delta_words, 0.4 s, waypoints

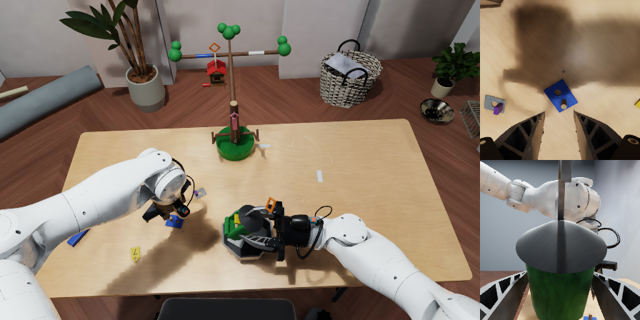R 3 783 357, -98 -20 3, 3 0 100, 56. L -202 896 448, -6 99 10, -69 4 -73, 27. Camera 974, -1 82 57, 100 1 0

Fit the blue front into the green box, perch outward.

R tipaway 0 close 40 L left 8 down 15 away 4 ccw 2 tipleft 4 open 1
